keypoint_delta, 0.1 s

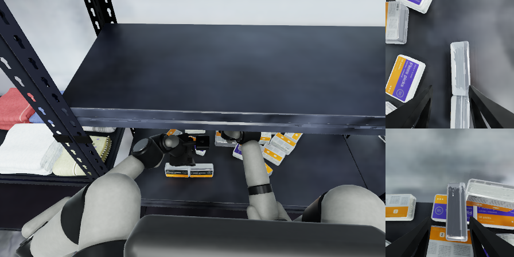R 133 673 587, -3 64 77, 100 4 1, 47. L -9 683 421, 49 86 12, -3 16 -99, 44. Camera 783, -1 78 63, 100 1 0

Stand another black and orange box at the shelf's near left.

R499520501504504501513499499 L482501497500499488501502497
